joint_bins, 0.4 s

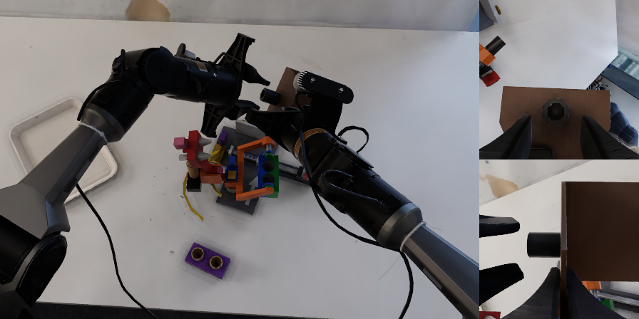R joints 34 88 -67 -32 27 75, 375 -53 255, 74 27 -62, -3 -90 -44, 3. L joints -28 104 -96 -35 50 -66, 408 -4 266, 35 -63 -69, 67 -34 65, 37. Camera -1 -14 873, 43 4 -90, 6 -100 -2

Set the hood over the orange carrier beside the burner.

128 128 128 128 128 128 0 124 134 127 128 122 128 94
